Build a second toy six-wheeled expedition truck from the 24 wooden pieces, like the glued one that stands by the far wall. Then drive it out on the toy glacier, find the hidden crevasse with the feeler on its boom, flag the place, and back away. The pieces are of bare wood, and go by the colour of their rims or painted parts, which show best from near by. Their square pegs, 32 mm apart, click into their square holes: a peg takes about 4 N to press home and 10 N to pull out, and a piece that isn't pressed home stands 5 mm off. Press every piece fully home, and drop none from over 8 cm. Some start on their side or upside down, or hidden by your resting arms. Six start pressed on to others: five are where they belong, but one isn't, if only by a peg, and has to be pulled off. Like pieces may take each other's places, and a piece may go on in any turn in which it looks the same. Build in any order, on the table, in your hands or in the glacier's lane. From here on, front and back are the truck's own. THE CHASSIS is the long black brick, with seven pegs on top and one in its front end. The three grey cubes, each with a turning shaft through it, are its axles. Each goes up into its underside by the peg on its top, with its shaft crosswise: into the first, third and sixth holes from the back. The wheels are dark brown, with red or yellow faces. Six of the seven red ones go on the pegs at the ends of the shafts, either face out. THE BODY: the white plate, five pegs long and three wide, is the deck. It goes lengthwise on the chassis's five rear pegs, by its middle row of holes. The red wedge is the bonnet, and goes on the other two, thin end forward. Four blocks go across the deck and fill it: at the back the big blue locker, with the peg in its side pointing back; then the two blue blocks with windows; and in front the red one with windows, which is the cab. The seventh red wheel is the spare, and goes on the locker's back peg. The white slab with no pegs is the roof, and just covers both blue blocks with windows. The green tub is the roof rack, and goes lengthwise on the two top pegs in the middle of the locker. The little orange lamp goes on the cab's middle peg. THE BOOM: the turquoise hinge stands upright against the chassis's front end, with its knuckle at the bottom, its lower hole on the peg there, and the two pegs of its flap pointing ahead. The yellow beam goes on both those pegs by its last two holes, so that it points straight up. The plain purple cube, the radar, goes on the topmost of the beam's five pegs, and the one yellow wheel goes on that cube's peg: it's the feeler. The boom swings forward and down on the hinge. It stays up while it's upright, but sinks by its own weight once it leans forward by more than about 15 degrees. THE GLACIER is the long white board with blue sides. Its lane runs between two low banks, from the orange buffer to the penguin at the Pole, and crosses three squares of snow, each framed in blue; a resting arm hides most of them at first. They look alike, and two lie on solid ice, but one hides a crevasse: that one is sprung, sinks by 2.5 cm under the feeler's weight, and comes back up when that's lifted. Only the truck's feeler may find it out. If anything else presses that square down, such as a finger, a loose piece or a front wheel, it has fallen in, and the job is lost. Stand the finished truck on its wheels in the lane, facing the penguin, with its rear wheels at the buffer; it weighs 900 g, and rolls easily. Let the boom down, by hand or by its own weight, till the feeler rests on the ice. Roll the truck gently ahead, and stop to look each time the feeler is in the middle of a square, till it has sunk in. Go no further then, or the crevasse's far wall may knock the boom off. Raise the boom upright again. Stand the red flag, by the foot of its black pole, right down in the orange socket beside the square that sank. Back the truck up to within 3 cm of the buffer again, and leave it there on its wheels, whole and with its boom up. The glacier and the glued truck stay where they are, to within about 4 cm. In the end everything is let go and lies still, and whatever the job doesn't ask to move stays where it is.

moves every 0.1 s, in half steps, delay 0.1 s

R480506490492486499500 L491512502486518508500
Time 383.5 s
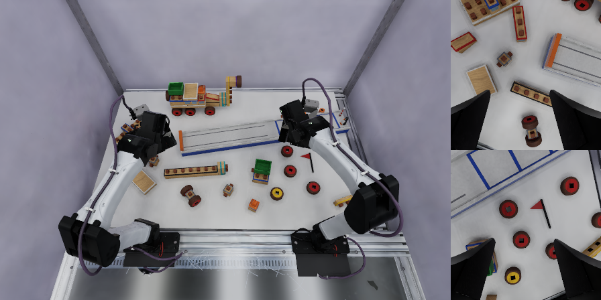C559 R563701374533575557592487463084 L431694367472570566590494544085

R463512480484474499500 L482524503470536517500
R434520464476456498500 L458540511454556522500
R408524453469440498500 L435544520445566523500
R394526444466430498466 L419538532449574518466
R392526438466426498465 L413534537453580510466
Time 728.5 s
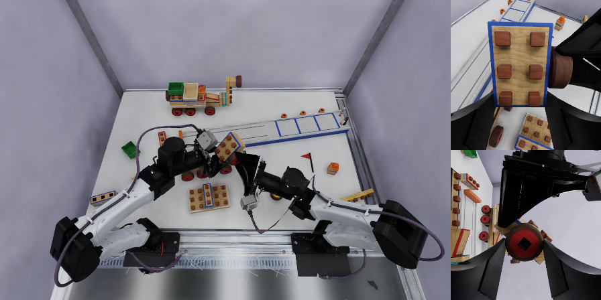C559 R500682343407492536509400502051 L492688351584526548550499413063

R513512508513508500490 L527502453491526494490
R514510509509510498490 L531502445487528492490
R514506509498510491490 L531502445487528492490
R516502511490510487490 L530502446487528492490
R516504511490510487490 L530502446487528492490
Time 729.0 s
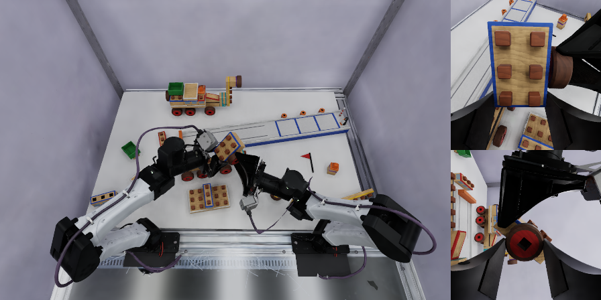C559 R500682343407489536511401499051 L492688351584526548549501413063

R512506513492510489490 L528504450488526494490
R509512516494510492490 L524510452486524495490
R509512516497510492490 L523510453486524495490
R509512516498510494490 L523510453488524497490
R509512516498510494490 L523510453488524497490
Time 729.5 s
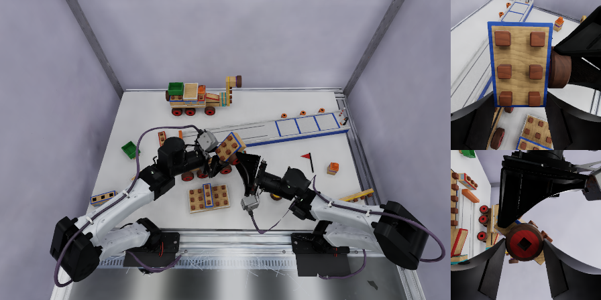C559 R500681342407492536509400501051 L493687350585524547548500412063

R509512516498510494490 L523510453488524497490
R509512516498510494490 L523510453488524497490
R510510510498508497490 L517508465490520497490
R509508506498506497490 L511508474492516499490
R508508501 L509506481493512498490
R507506500499504498490 L505506486494510499490
R507506500 L502506493496508498490
R509504498499504498490 L499504498497506500490
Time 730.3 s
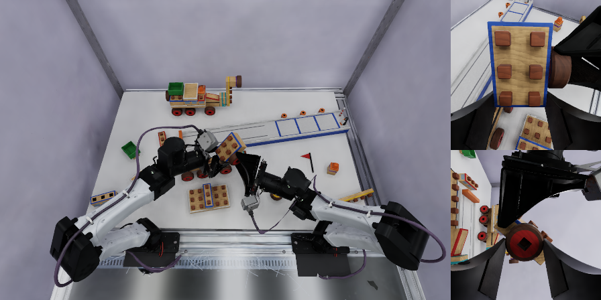C559 R500681342407493536508400502051 L493687350585524547548500412063

R508504497500502500490 L498504504500504500490
R508502494 L496504508500502500490
R506504495 L496504508
R506504495 L496504508
R508504497 L496504508
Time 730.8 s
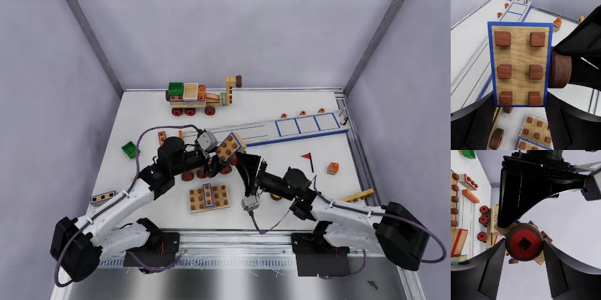C559 R500680342407492536509400501051 L493687350586524546547499412063

R508504497 L496504508
R508504497 L496504508
R508504497 L496504508
R508502497 L496502508
R508502497 L496502508
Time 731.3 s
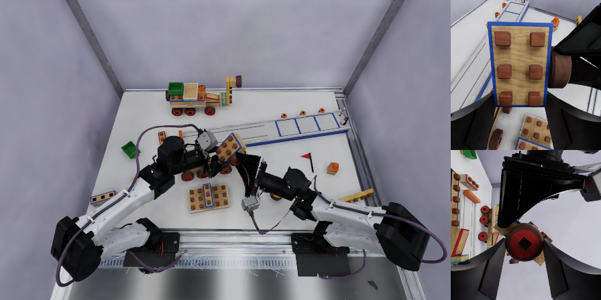C559 R500681342407493536508400502051 L494687350587524544545498411063

R507502500 L494500509
R507502500 L494502509501494502490
R506502501 L493502510501492502490
R504502502 L493502510501492502490
R504502502 L493500510501492502490
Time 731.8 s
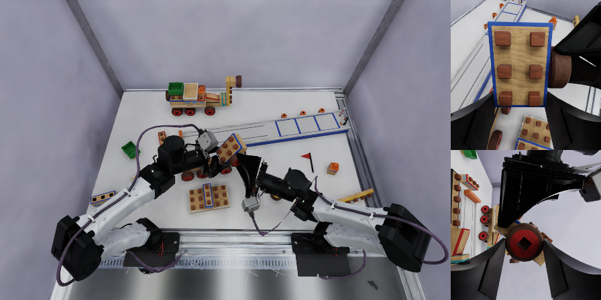C559 R501681341407493536508400502051 L494687349588524542544498410063

R504502502 L493500510501492502490
R501502502 L495502506500496500490
R500502500500500500490 L498502501500500500490
R500498497499498498490
R501494492498498497490 L497502502
R503492488496496495490 L497504502
R500494490496496495490 L495504504
R499496496 L493506508
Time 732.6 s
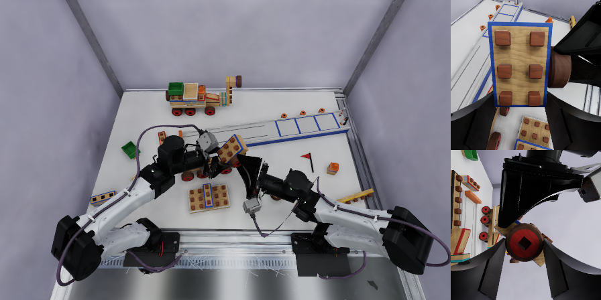C559 R501680339407494535508400502051 L495687348589523539540498409063

R496498501 L490508513500492503490
R494498502 L488508514500490503490
R494498502 L490508513500490503490
R493498500 L488508514500490503490
R493498500 L490508513500490503490
R494498499 L490508513500490503490
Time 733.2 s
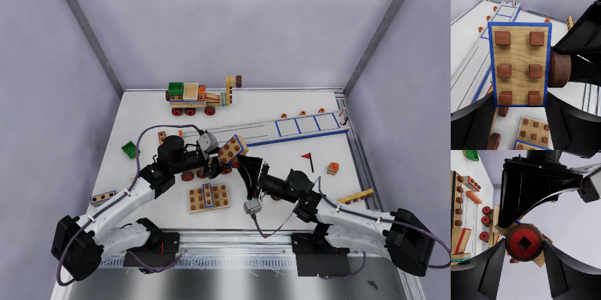C559 R501680339406495535507400503051 L495687348590523538540498408063

R496498498 L491508512500492503490
L493508510500492503490
R498498497 L492508509500492503490
L492508509500494503490
R501500504500502500490 L500508493496502501490
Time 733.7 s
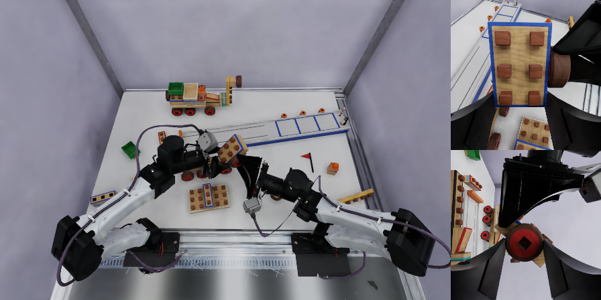C559 R501680340407496535506400504051 L495687348589523539540498408063

R507502512500506500490 L508506477494512499490
R510502517499510498490 L513506463494518499490
R511504522499512498490 L515506454492524499490
R512504523499514498490 L520506446492528499490
R512506523499514498490 L520506446492528499490
R515506526499516498490 L522506442490532497490
R516506528499518498490 L522506436490534497490
R518506531499518498490 L526506431490538497490
R519508533498520497490 L528506424489540496490
R522508536496522498490 L530506420488544497490
R522508536498522497490 L531506417488544497490
R522508536498522497490 L531506417488544497490
R522508536498522497490 L531506417488544497490
R522508536496522498490 L528506420488544497490
R522508536496522498490 L528506420488544497490
R522508536498522497490 L529506421488542497490
R522508536498522497490 L527506423489542496490
R521508535499522498490 L527506423489542496490
R521508535499522498490 L527506423489542496490
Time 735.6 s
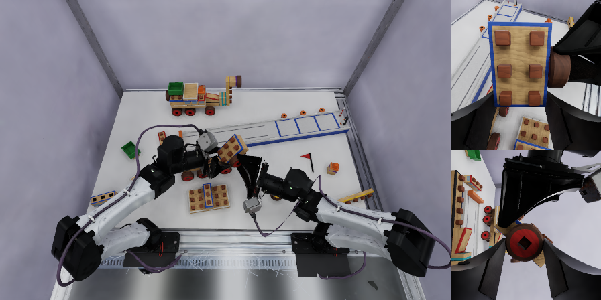C559 R501680340406496535506400504051 L495687348589523539540498409063

R515506516499512498490 L520506440490534497490
R510504503500506500490 L515504454493528498490
R506502491500500500490 L511504464493522498490
R506502491 L511504467493522498490
R505502494 L508504477496518498490
R505502496 L506504481496514498490
R503502498 L503504488497510500490
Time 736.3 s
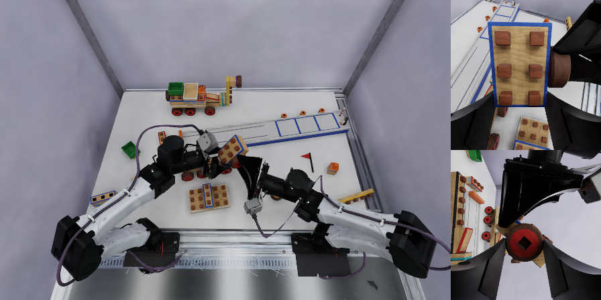C559 R502680339406497534505400504051 L495686347590522537539497408063

R503502498 L501504494497508500490
R503502498 L500504500497506500490
R503502498 L496504505500502500490
R503502498 L496504511
R503502498 L494502509
R503502498 L496502508
R503502498 L496502508
R503500498 L496500508
R503500498 L496500508
R503500498 L496500508
R503500498 L496500508
R503500498 L496500508
R502500499500502500490 L496502505
R500500500500500500490 L498502501500500500490
R502498496498500501490 L498504501
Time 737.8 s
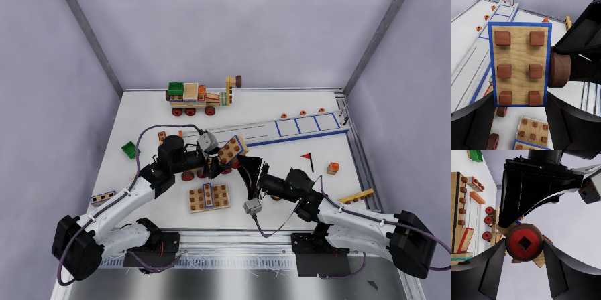C559 R501680339406497534505400505051 L495687347590523537538497408063

R503494490497498502490 L497504502
R504492485495498504490 L497502502
R502492486495498504490 L497504502
R502492489 L495504504
R500492490 L495504506
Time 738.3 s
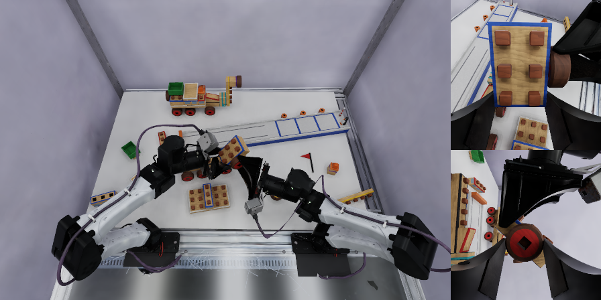C559 R502680338406498534505400507051 L496687347590523536538496408063

R501492492 L495504506
R500492490 L495504506
R501492492 L495502506
R500492490 L493504508
R500492493 L493504508
R500490487497500502490 L493504508
R501488484 L493504508
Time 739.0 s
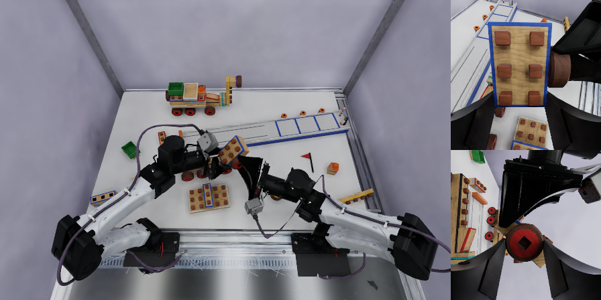C559 R502680338406498534504400508051 L496687347591523536538495408063

R501488484 L493504508
R500490487 L493504510
R500490490 L491504512504496502490
R500490490 L491504512504496502490
R500490490 L491504512504496502490
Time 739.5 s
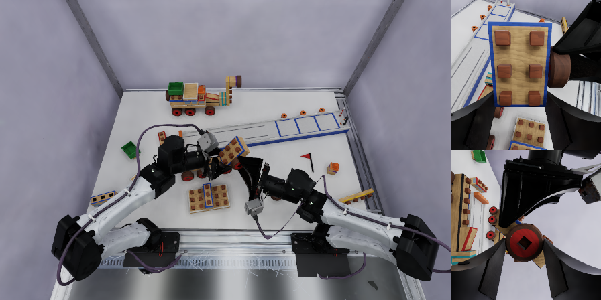C559 R502680337406500535504400509051 L496687346591522535537494407063

R500490490 L491504512505496504490
R500490490 L491504512505496504490
R500490490 L491504512505496504490
R501490484498500504490 L490504513505496504490
R502488479497502502490 L490504513505496504490
R502488479 L490504513505496504490
R501488484 L489504516505494504490
R500490487 L487506520505492504490
R499490488 L487506522505492504490
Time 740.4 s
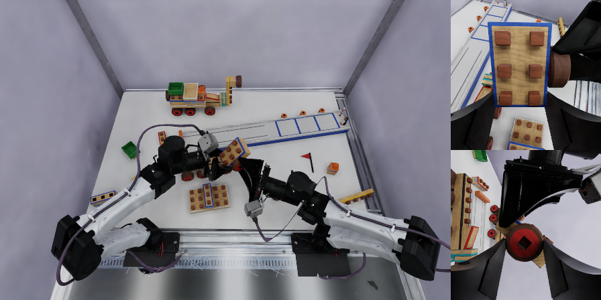C559 R502679336407501536503400510051 L497686345592522533535493406063

R499490488 L487506522505492504490
R499490488 L485506521505492504490
R499490488 L487506522505492504490
R499490488 L487506522505492504490
R499490488 L487506522505492504490
R501488484 L487506522505492504490
R502488479498500501490 L487506522505492504490
R502488479 L487506522505492504490
R501488482 L485506524506490505490
R499490486 L485508526506488505490
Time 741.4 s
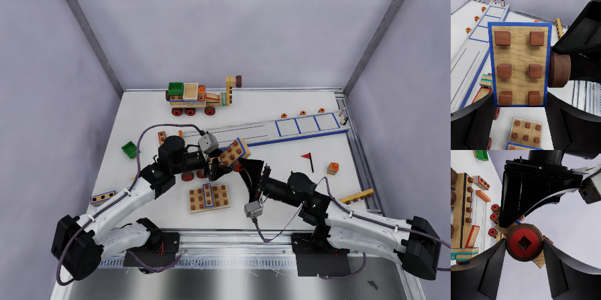C559 R503679335407502538502401510051 L497686344593521531533492406063

R499492486 L483508527508488507490
R499492486 L483508527508488507490
R499492486 L483508527508488507490
R499492486 L481510529508488507490
R498492487 L481508529508488507490
R500490483500498503490 L481508529508488507490
R502486479500500503490 L481508529508488507490
R500488480 L481510529508488507490
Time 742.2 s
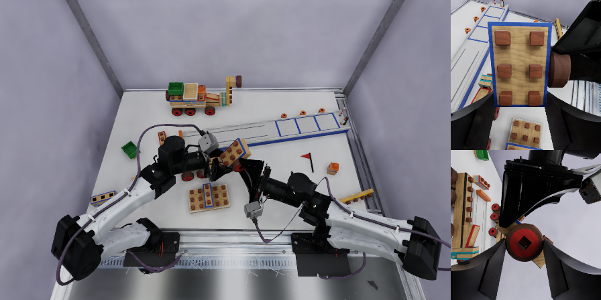C559 R503679335408503538502401511051 L497686344593521531533492406063

R501488482 L481510529508488507490
R499490486 L479510533508486507490
R499490486 L479510533508486507490
R499490486 L479510533508486507490
R499490486 L479510533508486507490
R499490486 L479510533508486507490
R499490486 L479510533508486507490
R502492493500500503490 L486508518506494505490
R506494501498504501490 L492506503504502505490
R509498506500508500490 L496506488501508502490
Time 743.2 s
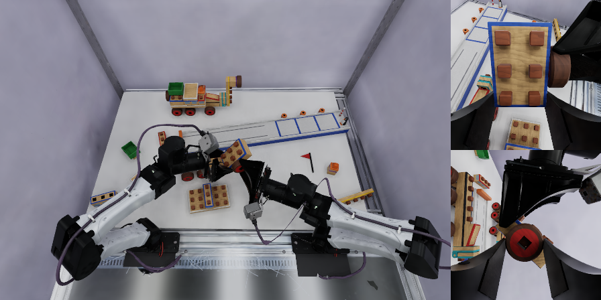C559 R503678334408503539501401511051 L497686343593521530532492406063

R511502512500510500490 L503504473498516501490
R514504515499514498490 L506502461497522500490
R515506521499516498490 L508502454496526498490
R518508524499518498490 L511502447496530498490
R518508524499516498490 L511502447496530498490
R519508526499518498490 L512500442495532496490
R519510529498520497490 L515500436493536498490
R521510532499522496490 L516500431492538496490
R522512533499522496490 L516498428492540496490
R525514537499524496490 L517498423491542494490
R525514537499524496490 L519498421491544494490
R525514537499524496490 L519498421491544494490
R525514537499524496490 L519496421491544494490
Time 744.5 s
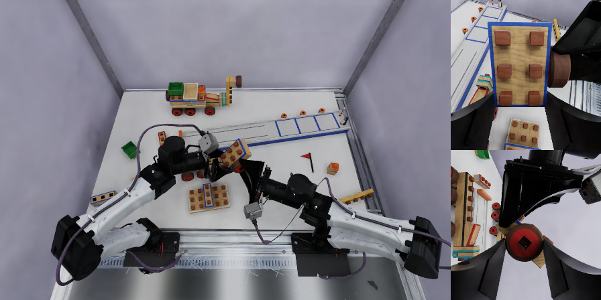C559 R503678334408504539501401511051 L497686343593521530532491406063

R525514537499524496490 L519496421492544493490
R525512537499524496490 L517496423494544495490
R525514537499524496490 L517496423494544495490
R525514537499524496490 L517496423494544495490
R525514537499524496490 L517496423494544495490
R525514537499524496490 L519496421494544495490
R516508518499514498490 L515498439494536495490
R511504504499508498490 L510500453495528496490
R507502492500502500490 L508500464496524498490
R506502491500500500490 L508500467496522498490
R504502492 L507500475498518497490
R505502496 L503502483499514498490
R503502498 L502502489499510498490
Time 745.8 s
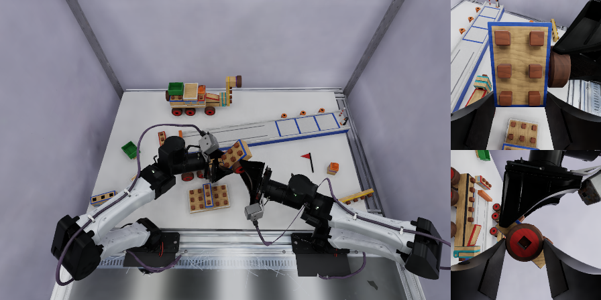C559 R503678333408504538501401511051 L498686342594521528530490405063

R503502498 L499502496500508500490
R503502498 L498504501500504500490
R503502498 L498504507500502500490
R503502498 L496504511500500500490
R503502498 L496504511
R503502498 L497504510
R503502498 L497504510
R503502498 L497504510
R503502498 L497502510
R503502498 L497502510
R503502498 L496502511
R503502498 L497502510
R502502499 L496504505
R500502500500500500490 L498502501
R500502500500500500515 L497502502
R500500500500500500515 L497504502
R500502500500500500515 L497504502
R496500495 L502500496
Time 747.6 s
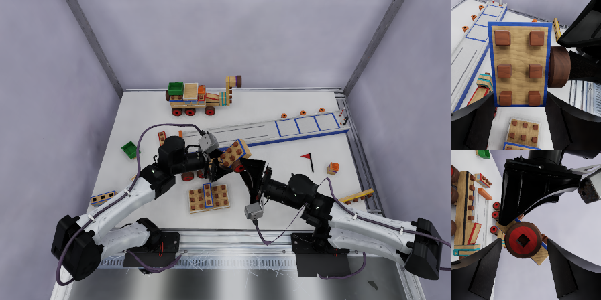C559 R504678334408504540501401511064 L497686344593522531534490406063

R494502492 L506496488500508497490
R494502492 L508496487500510497490
R495502494 L508496487502510496490
R520500473 L508496487502510496490
R545498449 L507496490500508497490
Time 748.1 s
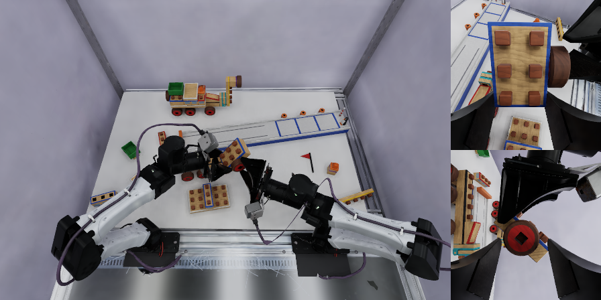C559 R504678334408504540501401511065 L497687344592523531534490407063

R565524447484506492500 L505494494502506496490
R573562461467516482500 L503496498
R572608499439530471500
R572630526421540467500
R581608539415552476500 L505516506476486505490
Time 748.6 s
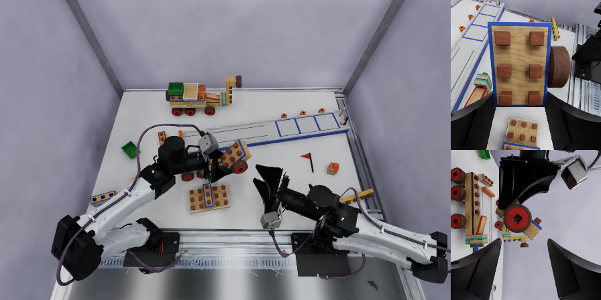C559 R515677326410507543503402522066 L497687342594521528531490405063

R591582542416558490500 L507534510453474510490
R594574540418564496500 L516552511427460516490
R592574534417566499500 L524560512411452521490
R591576522415568503500 L527556510409440525490
R591572515416570507500 L526556508409432528490
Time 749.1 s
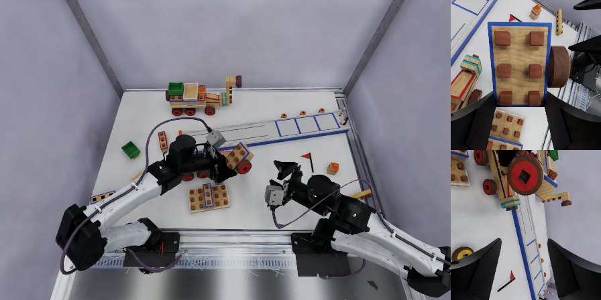C559 R531687334429534562516422560066 L501694343587537531544467417063

R591564505420574512500 L524564502413424534490
R588558497422576516500 L520568500419420538490
R580552488424576522500 L513574498429412542490
R580550483425580523500 L506574495437406546490
R573544474427580526500 L498576494452400550490
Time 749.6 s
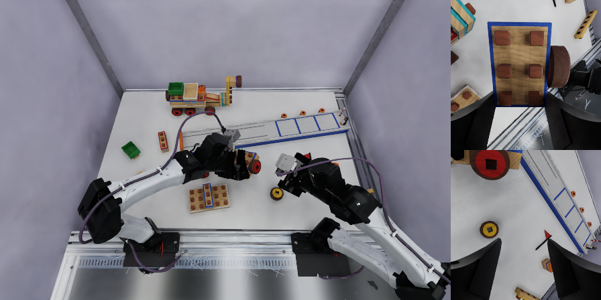C559 R548693339458557570556455570066 L509707342564569534576449461063

R565538467430580530500 L494574495465396553490
R557530466438578531500 L489574498485396554490
R552524466443576530500 L487574500502396556490
R540518473456560525500 L490578500517408550490
R531512482467548519500 L494582499531422545490
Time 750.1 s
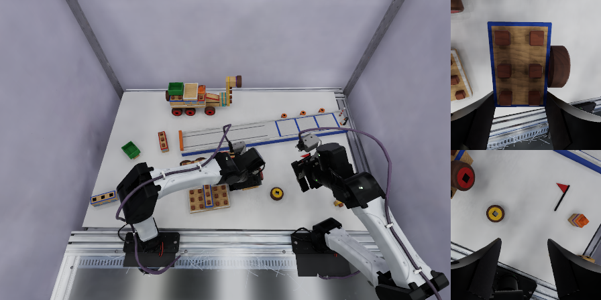C559 R561696337481575564590488541066 L516722338523589540595470512063

R515510484477526512500 L488578501528446534490
R504510485483512507500 L485568506523466525490
R498510487489504506500 L474544515519480519490
R496510488491500504500 L469530518516488518490
R497510490492500503500 L466518518515492516490
